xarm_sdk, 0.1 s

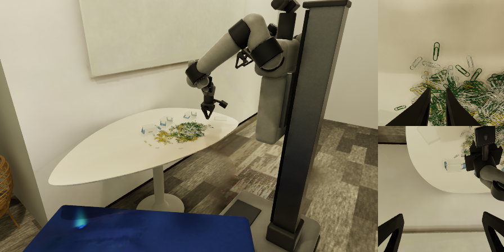R 275 -243 360, 57 1 -82, -3 100 -1, 90. L 397 -116 67, 3 -3 -100, -31 95 -3, 16. Camera -319 979 540, 57 -73 -38, -79 -62 0
right.set_servo_cartesian([274.5, -243.4, 360.1, -179.2, 34.5, -177.8])
right.set_gripper_position(847)
left.set_servo_cartesian([397.1, -116.3, 67.2, -178.1, 1.1, -161.7])
left.set_gripper_position(156)

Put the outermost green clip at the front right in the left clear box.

left.set_servo_cartesian([388.0, -123.1, 58.4, -178.9, 0.8, -163.8])
left.set_gripper_position(165)
